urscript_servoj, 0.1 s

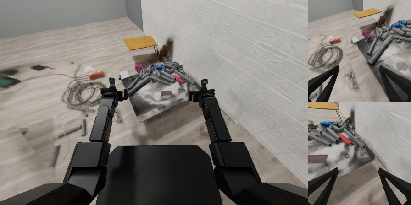R joints -6 8 1 -85 0 -1 35, 608 -270 122, 83 -10 -55, -2 -99 14, 99. L joints 7 -8 -1 85 0 1 -34, 617 261 134, 85 8 -52, 1 -99 -13, 99. Torso joints 260. Base. Camera 219 24 640, 52 -1 -86, -1 -100 0
servoj([-0.1057, 0.1435, 0.0110, -1.4822, 0.0003, -0.0186, 0.6082]) # right
rq_move(2) # right
servoj([0.1189, -0.1350, -0.0152, 1.4888, 0.0081, 0.0125, -0.5854]) # left
rq_move(2) # left
set_torso([0.260])
set_base([0.000, 0.000, 0.0000])

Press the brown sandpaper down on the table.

set_base([0.007, -0.007, 0.0104])
